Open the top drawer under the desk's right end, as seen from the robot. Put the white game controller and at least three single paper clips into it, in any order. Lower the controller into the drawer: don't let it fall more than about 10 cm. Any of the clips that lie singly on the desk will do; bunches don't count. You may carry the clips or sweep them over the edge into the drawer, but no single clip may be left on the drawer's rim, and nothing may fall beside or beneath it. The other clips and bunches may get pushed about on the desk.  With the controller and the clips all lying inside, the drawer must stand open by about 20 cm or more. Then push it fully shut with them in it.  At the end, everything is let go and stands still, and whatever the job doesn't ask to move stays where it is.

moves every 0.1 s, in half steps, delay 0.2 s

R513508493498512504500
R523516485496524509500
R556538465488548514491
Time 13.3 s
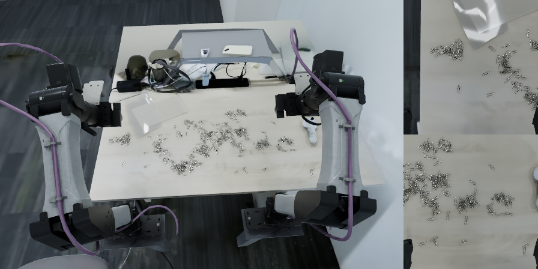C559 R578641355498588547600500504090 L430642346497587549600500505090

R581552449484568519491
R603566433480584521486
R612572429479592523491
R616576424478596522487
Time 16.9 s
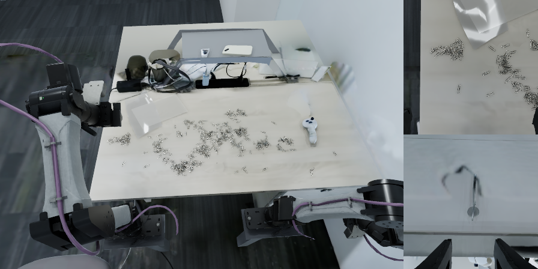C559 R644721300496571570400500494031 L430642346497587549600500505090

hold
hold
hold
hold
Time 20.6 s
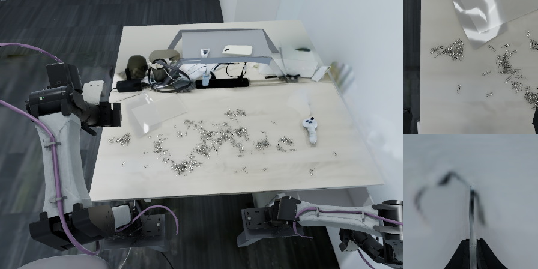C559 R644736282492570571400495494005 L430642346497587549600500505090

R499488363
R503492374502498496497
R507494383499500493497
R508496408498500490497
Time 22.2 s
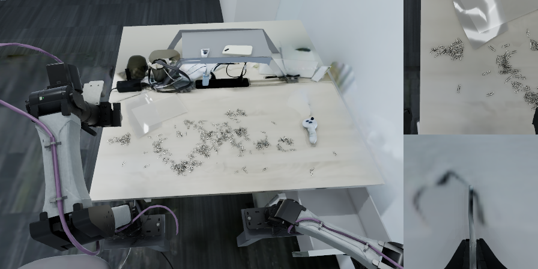C559 R646736254492570571400495494005 L430642346497587549600500505090

R507498495499498493497
R506498496499498493497
R506498496499498493497
R506498496498498495497
R506498496498498495497
R506498496
R506498496
R505498498
R505498498
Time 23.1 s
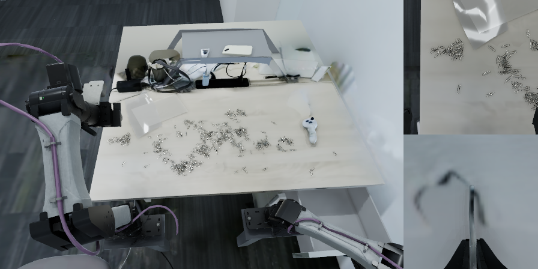C559 R646736253493570571400496494005 L430642346497587549600500505090

R505498498
R505498498
R505498498
R505498498
R505498498499500497523
R505498498499500497523
R502498501499504506516
R478494522505506525500
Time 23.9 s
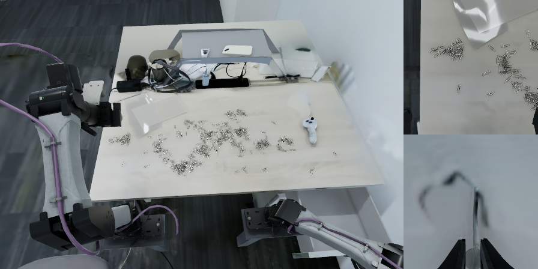C559 R650737250500572569401509491027 L430642346497587549600500505090

R466496532508508533500
R465496529508510533500
R460482522509508536500
R461468512508504533500
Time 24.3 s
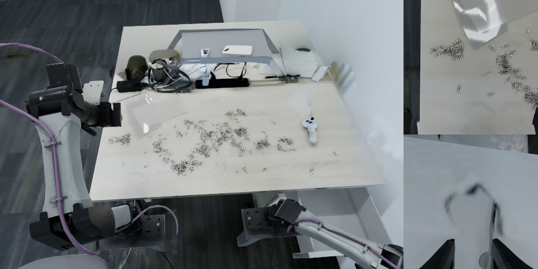C559 R650737249501573569401510491027 L430642346497587549600500505090

R473442482490498524500
R489422459471494512500
R497386474447480498500
R501360503431468490500
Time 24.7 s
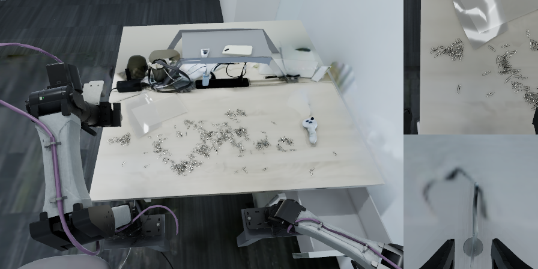C559 R647731250494573568401501489027 L430642346497587549600500505090

R478374552433454486500
R466402577438444480500
R432456587456442485500
R412492586469440487500
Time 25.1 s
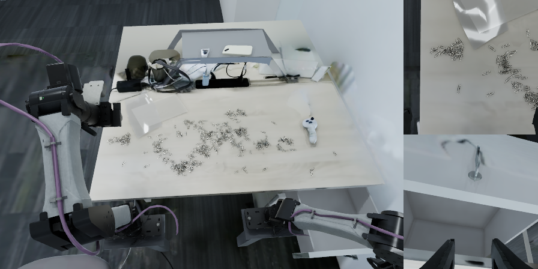C559 R643705260490592537408506460027 L430642346497587549600500505090

R402512587479440487500
R402518592482438487500
R406516594484440483500
R410514596485442481500
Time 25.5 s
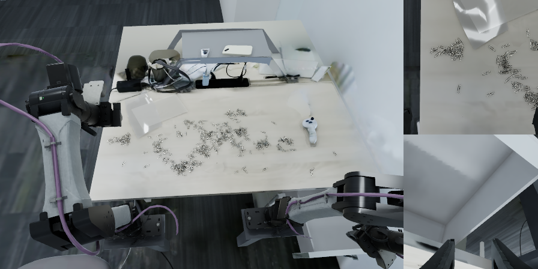C559 R624704279484595525428507431027 L430642346497587549600500505090

R410514594487446482495
R412516595487450482495
R418516591487454482500
R424516589488458483500
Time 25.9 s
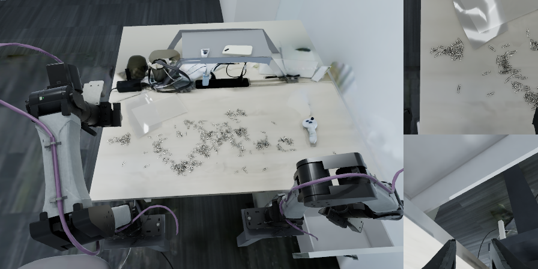C559 R606705297485598515461509408022 L430642346497587549600500505090

R435514586488464483500
R440514584491470482500
R440512584491472482500
R440512584494472481500
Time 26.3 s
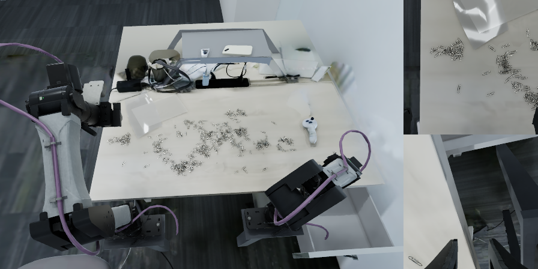C559 R593706311488599509493508401022 L430642346497587549600500505090

R438512588494468481500
R436512591494466481500
R446508594497470483500
R455502594502476483500
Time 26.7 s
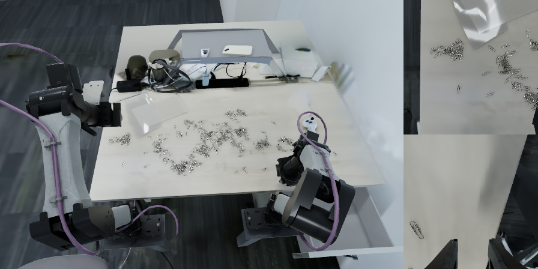C559 R577708324492600499529501404022 L430642346497587549600500505090

R474502574504488484500
R486502555504494487500
R500504536504504488500
R510502525504508491500
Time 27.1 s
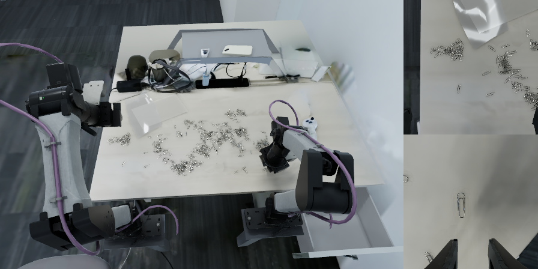C559 R570708332496600498542500409022 L430642346497587549600500505090

R512502520504510491500
R512502520504510493500
R512502520504510493500
R512502520504510493500
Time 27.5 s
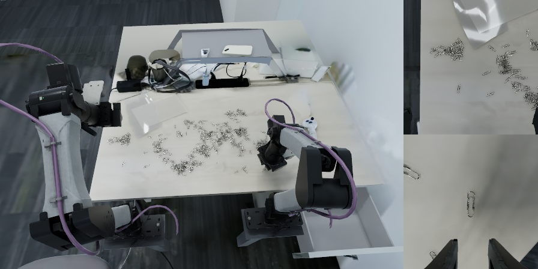C559 R570708333497600498543499410022 L430642346497587549600500505090

R511502519504508493500
R507502513503506495500
R505500507
hold
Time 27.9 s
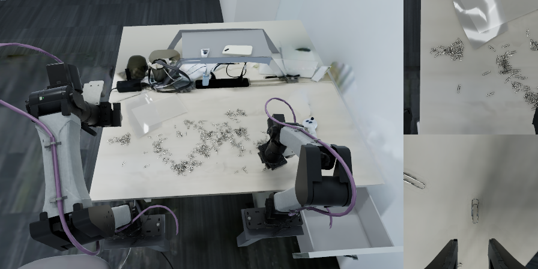C559 R571708335500600499539500408022 L430642346497587549600500505090

hold
hold
hold
hold
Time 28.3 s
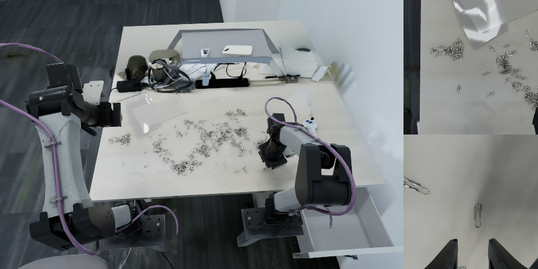C559 R572708336500600500539500408022 L430642346497587549600500505090

R500510504504500502500
R502520510506500501500
R505538498504502502500
R507552481
R505552476496502503500
R505542482
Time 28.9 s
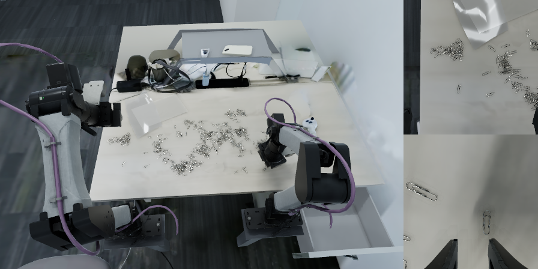C559 R572713336500600501538501407022 L430642346497587549600500505090

R502532492499500502500
R499528488
R500520487
R501514485
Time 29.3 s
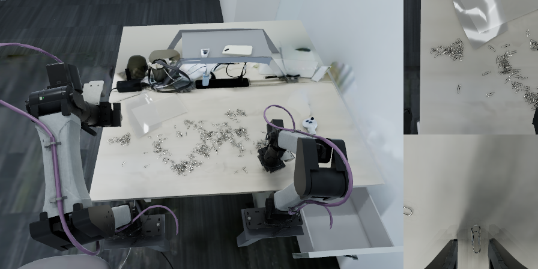C559 R573717336500600501537501407022 L430642346497587549600500505090

R500510487
R499510484
R500510482
R500510482495500502500
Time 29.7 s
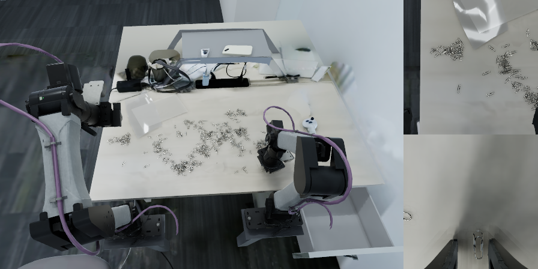C559 R573718336500600502537502407022 L430642346497587549600500505090

R500508487
R499506488
R499506488
R499506488
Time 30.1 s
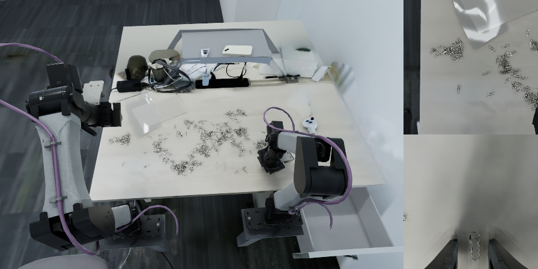C559 R573718335500600501537501407022 L430642346497587549600500505090

R499506488
R499506488
R499506488
R499506488
R499506488
R499506488
R499506488
R499506488496498500479
R499506488496498500479
R498506490497500501494
R498506490
R498506490
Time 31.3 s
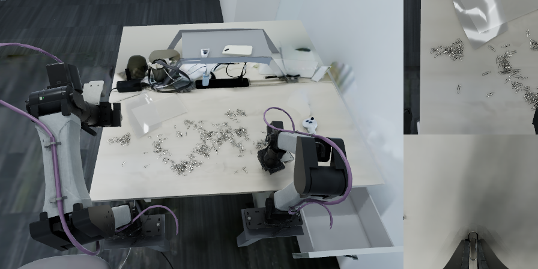C559 R573718335500600501537501407006 L430642346497587549600500505090

R498506490
R498506490
R498506490
R498506490
R498506490
R498506490
R498506490
R498506490
R498506490
R498506490
R498506490
R498506490
R498506490
R498506490
R498490477490496502496
R497476465486492502496
R516452472490490502496
R533428492499488502496
R576432500506494501496
R607450491506498501496
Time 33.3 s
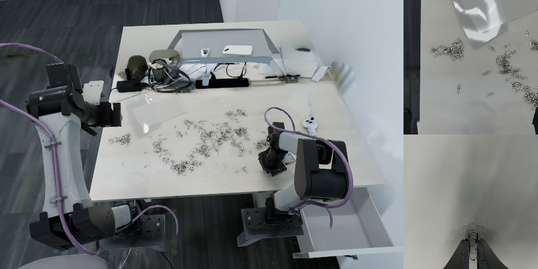C559 R575714331500600496539497408006 L430642346497587549600500505090

R632474470502504501496
R639482464499504502496
R643482469502500501496
R648482469503498499496
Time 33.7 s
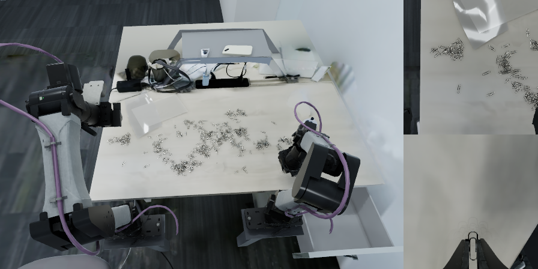C559 R595709327499600499529499404006 L430642346497587549600500505090

R638484448503496499496
R629484430504496497496
R607486402503496495496
R591488385504496491496
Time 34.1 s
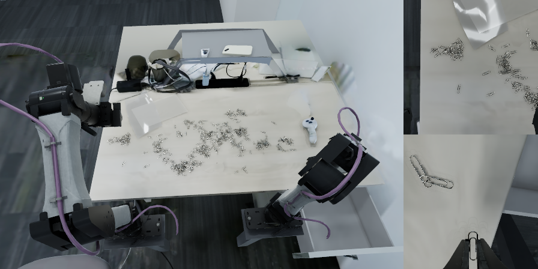C559 R621709315498600499519500402006 L430642346497587549600500505090

R577508382504498484496
R575528390504502479496
R557574417503502481496
R545610437501502485496
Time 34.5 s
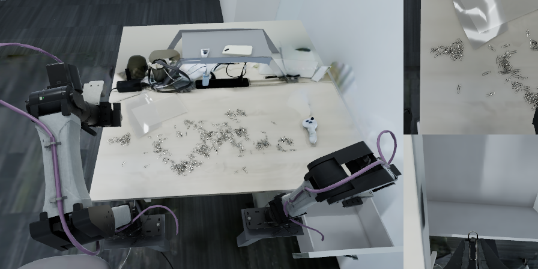C559 R632712294503600501510500401006 L430642346497587549600500505090

R531638469502500487496
R532646489503500486496
R533644501503500486496
R532640503502502487496
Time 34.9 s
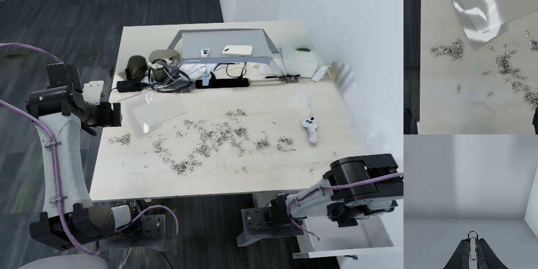C559 R629736288497600500508500400006 L430642346497587549600500505090

R530618504502504487496
R527598505501504489496
R531564505502504487496
R536542505502504487496
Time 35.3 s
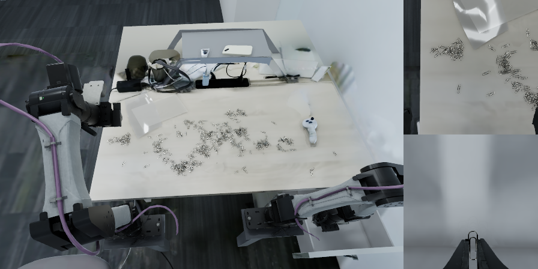C559 R625754288493600500508500400006 L430642346497587549600500505090

R536520505502504487496
R530508504503504490496
R522502505501504494496
R518502505
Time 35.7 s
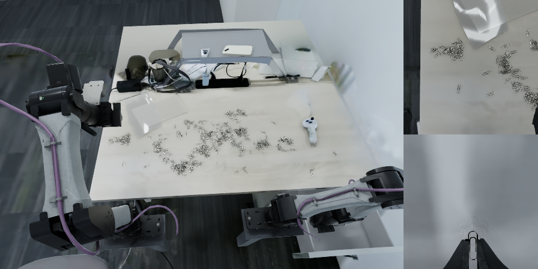C559 R628760288497600500508500400006 L430642346497587549600500505090

R514502503502504496516
R514502503502502496516
R510502503501502498512
R505500503
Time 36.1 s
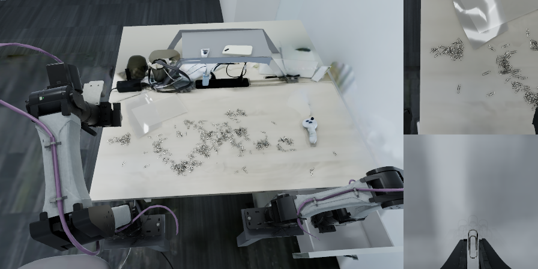C559 R629760288499600500507500400021 L430642346497587549600500505090

hold
hold
hold
hold
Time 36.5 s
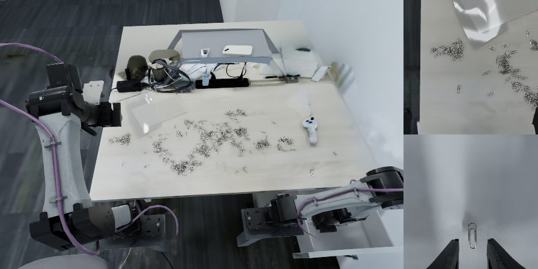C559 R630760288499600500506500400021 L430642346497587549600500505090

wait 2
R479484498500498509500
R461468498500498518500
R457424496499496520500
R465382498499494515500
R476346499499494511500
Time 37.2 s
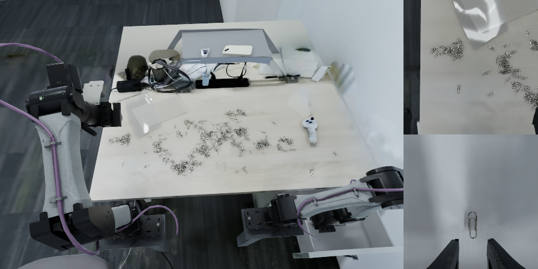C559 R626754288493600500506500400021 L430642346497587549600500505090

R476334499500492509500
R467334504499492511500
R467336508499490511500
R460352531501476507500
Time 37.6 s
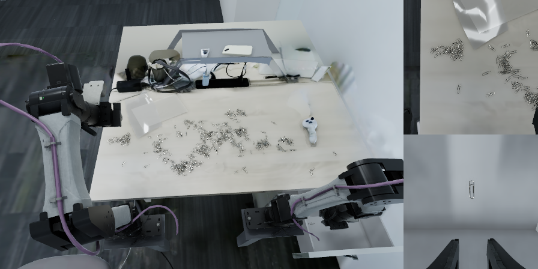C559 R628731288497600500507500400021 L430642346497587549600500505090

R449366553501462503500
R419404585500442504500
R405432600499430502500
R392466612499424502500
